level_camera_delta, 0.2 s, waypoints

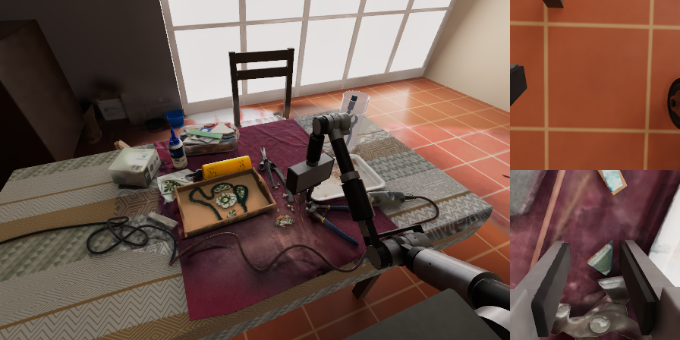R 175 636 576, 0 100 0, 85 0 52, 26. L -455 1040 -51, -13 94 33, 94 1 35, 82. Base. Head -21 41. Camera 656, 0 66 75, 100 0 0

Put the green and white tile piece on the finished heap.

R500503499500500500499 L500500500500500500500 B500500500 E500499
